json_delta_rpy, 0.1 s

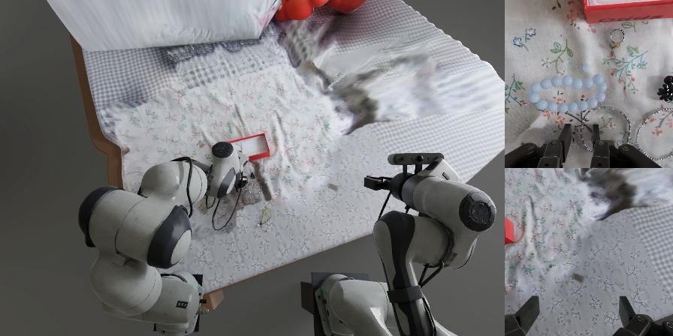R 346 -352 393, 47 0 -88, 4 -100 2, 88. L 404 118 29, -9 -7 -99, 20 -98 5, 27. Camera 75 49 1190, 35 -1 -94, 2 -100 2

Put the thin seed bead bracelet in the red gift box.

{"left": {"grip": 0.28}}
